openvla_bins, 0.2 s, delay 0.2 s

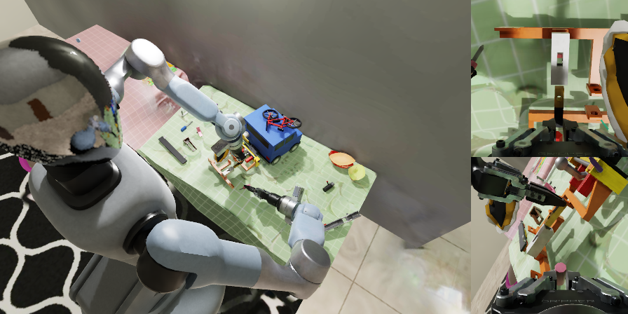R 48 127 1198, -76 -31 57, 52 25 82, 12. L 24 22 1248, 17 43 89, -62 -66 44, 10. Camera 1122, 0 -55 -84

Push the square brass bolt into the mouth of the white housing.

128 128 128 128 128 128 0 128 128 129 128 128 128 0
